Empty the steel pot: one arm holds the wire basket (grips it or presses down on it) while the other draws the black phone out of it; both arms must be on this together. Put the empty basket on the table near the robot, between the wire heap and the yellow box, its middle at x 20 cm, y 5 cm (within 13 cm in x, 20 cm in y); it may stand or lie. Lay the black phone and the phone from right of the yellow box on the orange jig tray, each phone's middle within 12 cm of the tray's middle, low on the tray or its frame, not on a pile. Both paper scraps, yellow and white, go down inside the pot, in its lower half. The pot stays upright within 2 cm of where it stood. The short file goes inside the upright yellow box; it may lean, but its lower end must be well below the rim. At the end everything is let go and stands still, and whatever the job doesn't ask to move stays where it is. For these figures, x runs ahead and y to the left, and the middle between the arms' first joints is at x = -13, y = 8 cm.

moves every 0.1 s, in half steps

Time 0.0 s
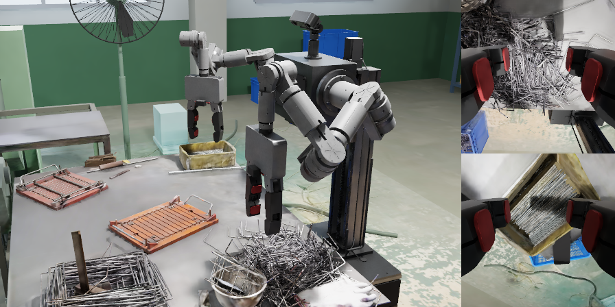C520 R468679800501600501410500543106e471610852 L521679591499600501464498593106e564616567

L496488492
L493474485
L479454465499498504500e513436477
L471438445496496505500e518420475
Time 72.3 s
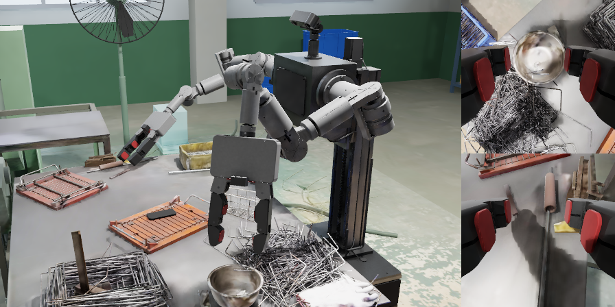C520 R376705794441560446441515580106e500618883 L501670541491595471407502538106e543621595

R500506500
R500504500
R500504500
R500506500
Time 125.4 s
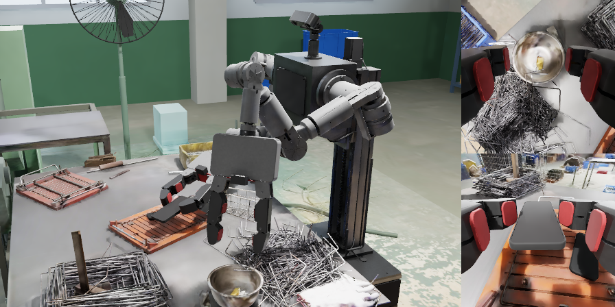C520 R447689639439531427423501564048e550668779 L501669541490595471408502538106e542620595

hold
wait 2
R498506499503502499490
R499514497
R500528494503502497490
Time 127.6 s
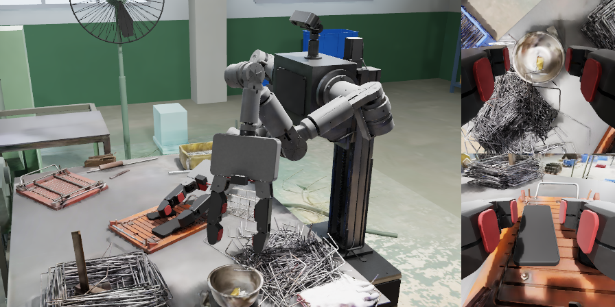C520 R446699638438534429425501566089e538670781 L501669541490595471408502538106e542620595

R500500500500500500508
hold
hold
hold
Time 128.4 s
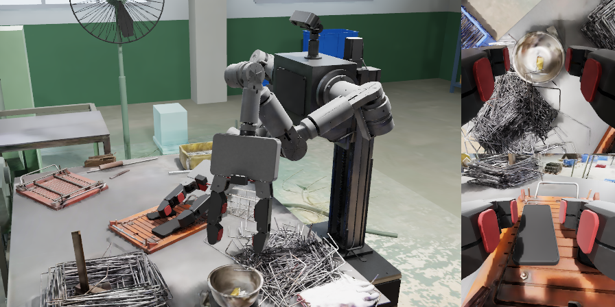C520 R447699638438535429425501566089e538670781 L501669541490595471408502538106e542620595

R500500500500500500506
hold
hold
R500500500500500500508
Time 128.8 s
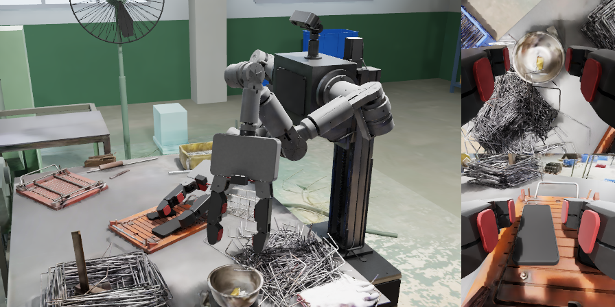C520 R447699638438535429425501566090e538670781 L501669541490595471408502538106e542620595

hold
hold
hold
hold
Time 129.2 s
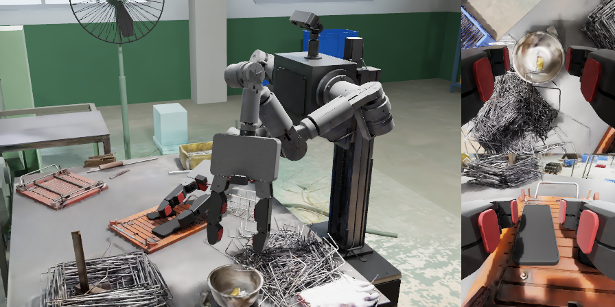C520 R447699638438535429425501566088e538670781 L501669541490595471408502538106e542620595

R500500500500500500505
hold
hold
R500500500500500500508
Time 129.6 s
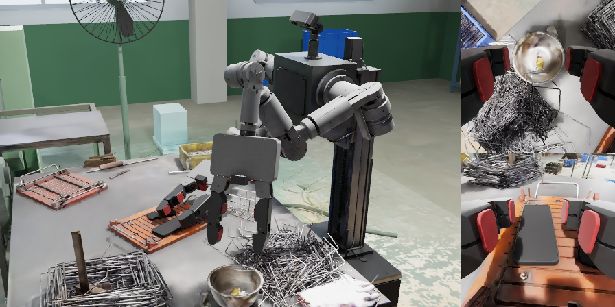C520 R447699638438535429425501566090e538670781 L501669541490595471408502538106e542620595

hold
hold
R500500500500500500505
hold
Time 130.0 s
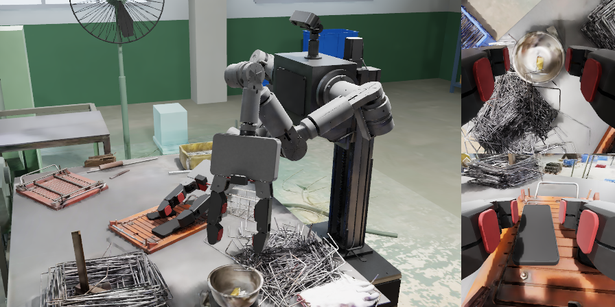C520 R447699638438535429425501566088e538670781 L501669541490595471408502538106e542620595

R500500500500500500505
hold
hold
R500500500500500500508
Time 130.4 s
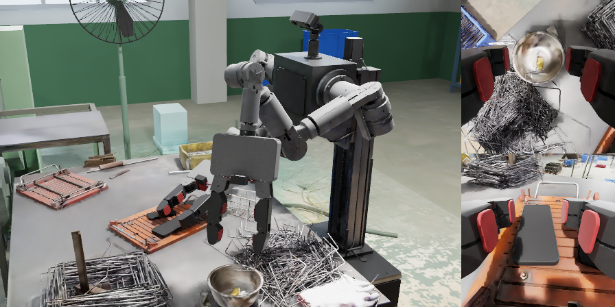C520 R447699638438535429425500566090e538670781 L501669541490595471408502538106e542620595

hold
hold
R500500500500500500505
hold
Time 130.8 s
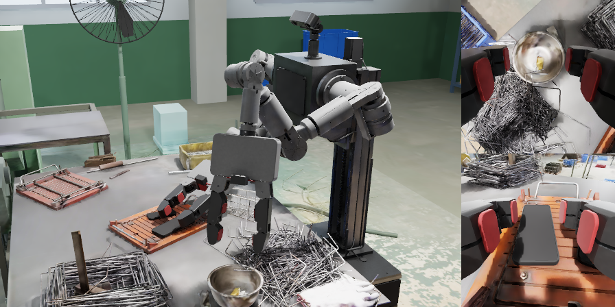C520 R446699638438535429425500566089e538670781 L501669541490595471408502538106e542620595

R500500500500500500505
hold
hold
R500500500500500500507
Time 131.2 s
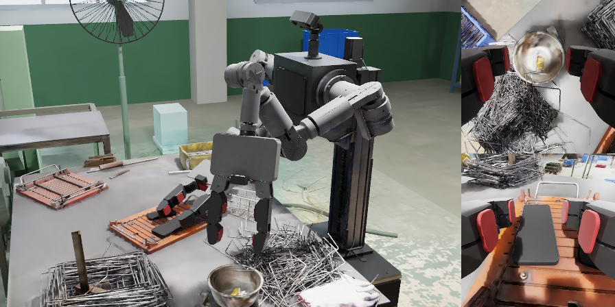C520 R446699638438535429425500566093e538670781 L501669541490595471408502538106e542620595

hold
hold
R500500500500500500505
hold
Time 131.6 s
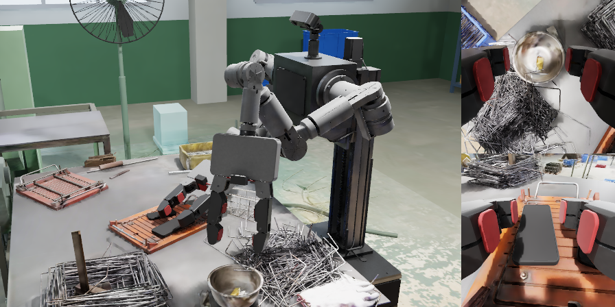C520 R446699638438535429425500566088e538670781 L501669541490595471408502538106e542620595

hold
hold
hold
R500500500500500500507
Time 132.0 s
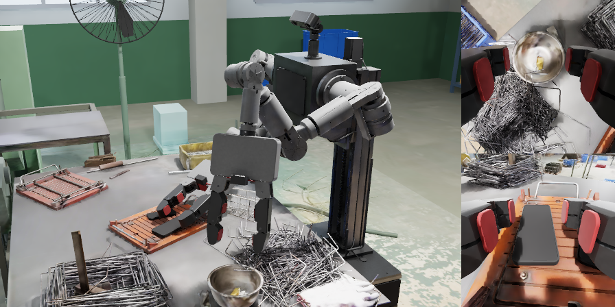C520 R446699638438535429425500566090e538670781 L501669541490595471408502538106e542620595

hold
hold
hold
hold
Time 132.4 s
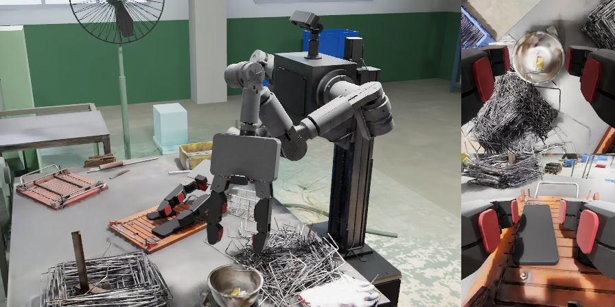C520 R446699638438535429425500566088e538670781 L501669541490595471408502538106e542620595

R500500500500500500505
hold
hold
R500500500500500500509
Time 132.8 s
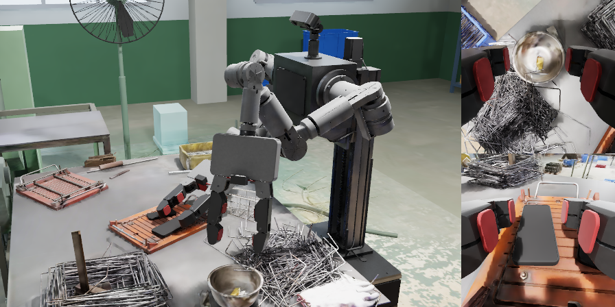C520 R446699638438535429425500566093e538670781 L501669541490595471408502538106e542620595

hold
hold
hold
hold
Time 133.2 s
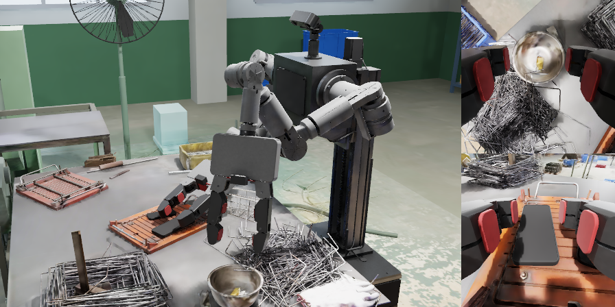C520 R446699638438535429425500566088e538670781 L501669541490595471408502538106e542620595

R500500500500500500505
hold
hold
R500500500500500500508
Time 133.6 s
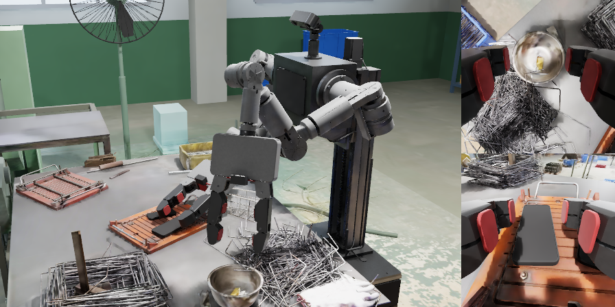C520 R446699638438535429425500566089e538670781 L501669541490595471408502538106e542620595

hold
hold
hold
hold
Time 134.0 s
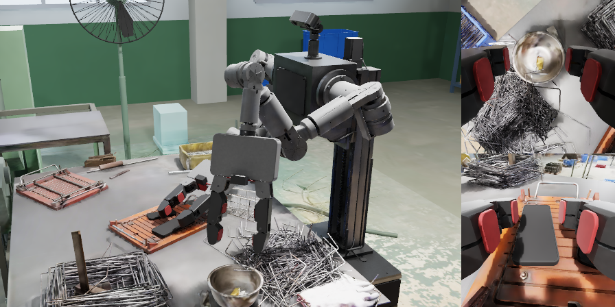C520 R446699638438535429425500566082e538670781 L501669541490595471408502538106e542620595

R500500500500500500507
hold
hold
R500500500500500500505
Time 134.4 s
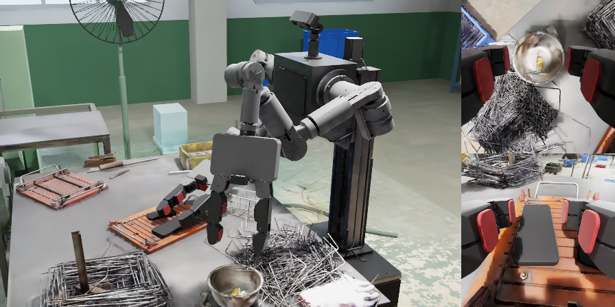C520 R446699638438535429425500566090e538670781 L501669541490595471408502538106e542620595

hold
hold
hold
hold
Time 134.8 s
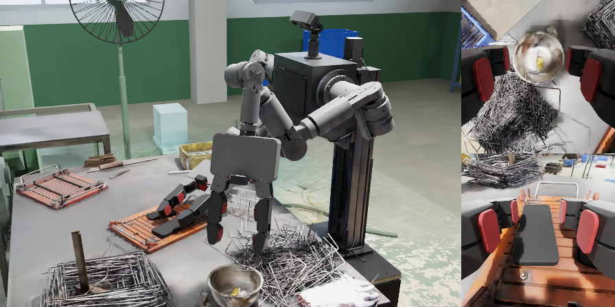C520 R446699638438535429425500566088e538670781 L501669541490595471408502538106e542620595

R500500500500500500505
hold
hold
R500500500500500500506
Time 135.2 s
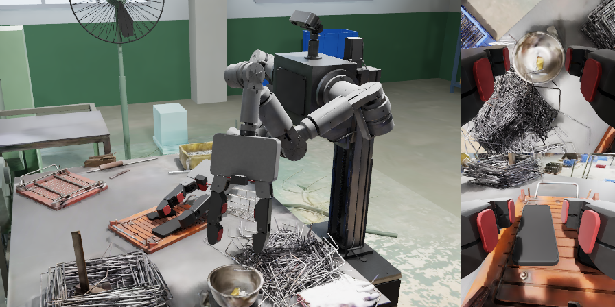C520 R446699638438535429425500566089e538670781 L501669541490595471408502538106e542620595

hold
hold
hold
hold
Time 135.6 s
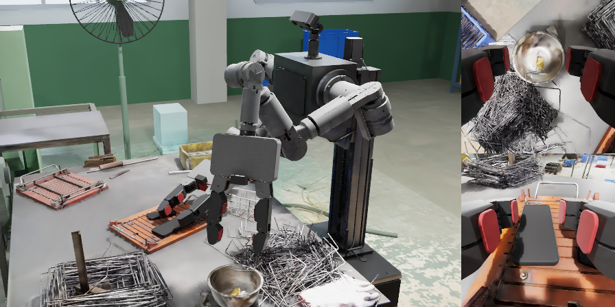C520 R446699638438535429425500566087e538670781 L501669541490595471408502538106e542620595

R500500500500500500507
hold
hold
R500500500500500500507
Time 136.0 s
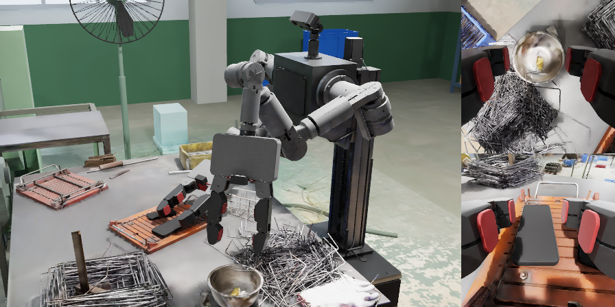C520 R446699638438535429425500566089e538670781 L501669541490595471408502538106e542620595

hold
hold
hold
R502490501
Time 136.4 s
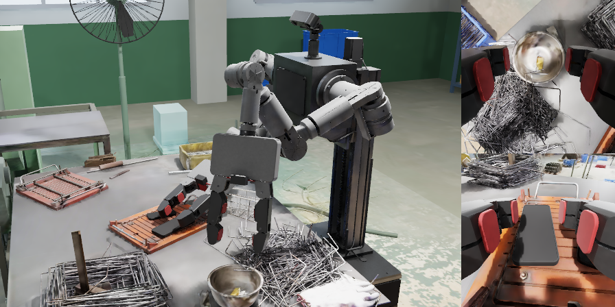C520 R446699638438535429425500566082e538670781 L501669541490595471408502538106e542620595

R501480503500500500507
R503458510
R505442517e478504507
R497434544501504496520e473508516
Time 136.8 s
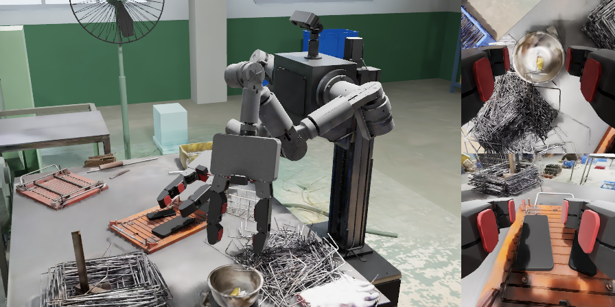C520 R447690640438534429425501566093e536670782 L501669541490595471408502538106e542620595

R486438572504508495515
R474452599506508496505
R462464620506506496500e467520554
R452488630503502497500e452526589
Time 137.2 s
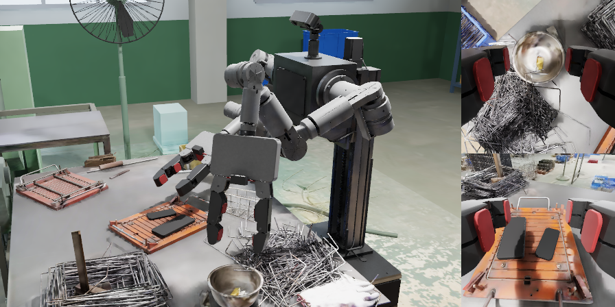C520 R442679659436538433428502570106e532673789 L501669541490595471408502538106e542620595

R444498629500498500500
R435504630497494503500
R433512629496492505500
R435510625496492505500
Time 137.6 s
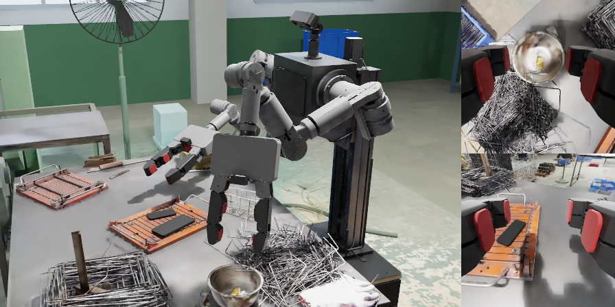C520 R427679689438535430425501566106e520676820 L501669541490595471408502538106e542620595

R433510629496490505500e476478657
R432516628497492503500e483464649
R427516629496494500500
R425518624
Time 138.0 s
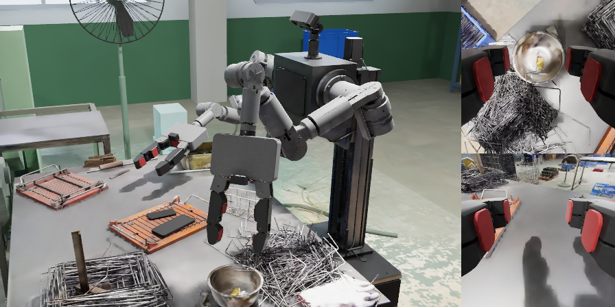C520 R413683715442533426422502562106e516668851 L501669541490595471408502538106e542620595

R423520617e491448593
R418522619500504500500e499456568
R423522612
R420528613
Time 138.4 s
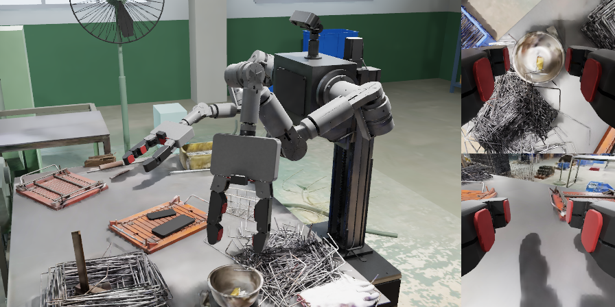C520 R396689740441533426422501563106e514659864 L501669541490595471408502538106e542620595

R419526611
R428530591496498500500e494516475
R436536575495494502500e481524453
R453536547493490502500
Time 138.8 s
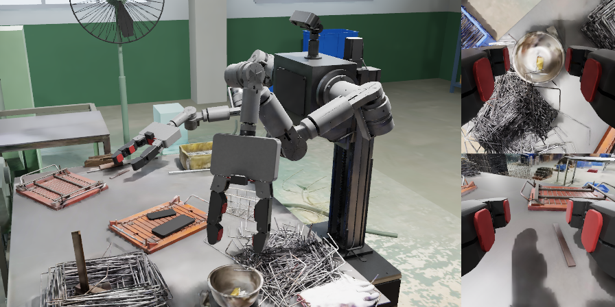C520 R380697760442531425421501561106e510660860 L501669541490595471408502538106e542620595

R461536530493488502500
R474518514494490504500
R483508506497492503500
R494504500
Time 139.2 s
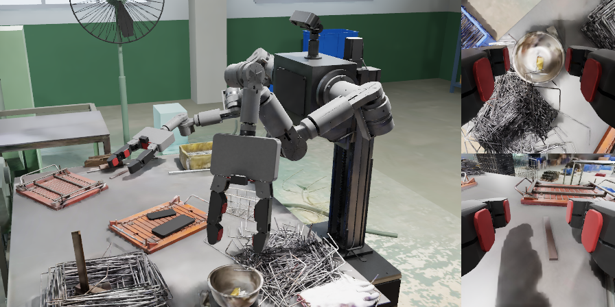C520 R375701763446528420417501556106e502661853 L501669541490595471408502538106e542620595

hold
hold
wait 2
R500502500
R500504500
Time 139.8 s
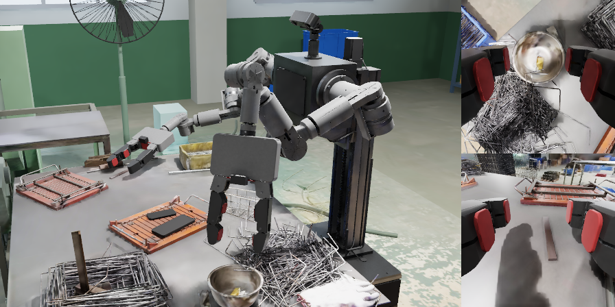C520 R375701763447528420417501556106e501660852 L501669541490595471408502538106e542620595

R500504500
R500504500
R502506501
R500506500
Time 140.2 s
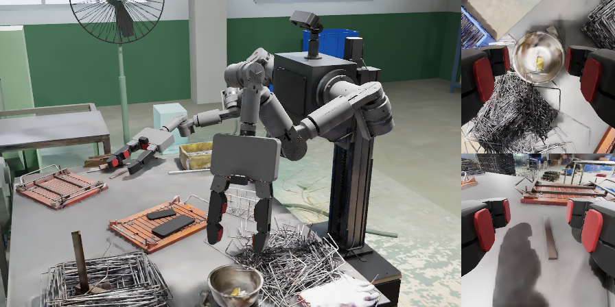C520 R375702763447528420417501556106e501661852 L501669541490595471408502538106e542620595

R500504500
R500504500
R500504500
R500506500
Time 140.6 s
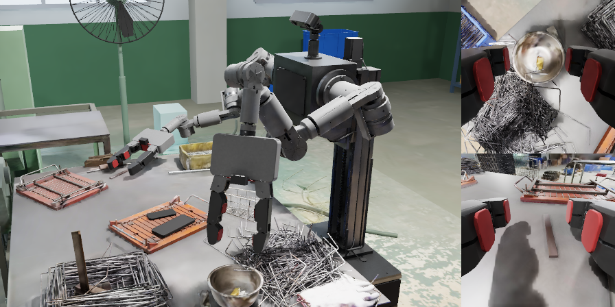C520 R375703763447528420417501556106e501661851 L501669541490595471408502538106e542620595

R500506500
R500504500
R500504500
R500506500
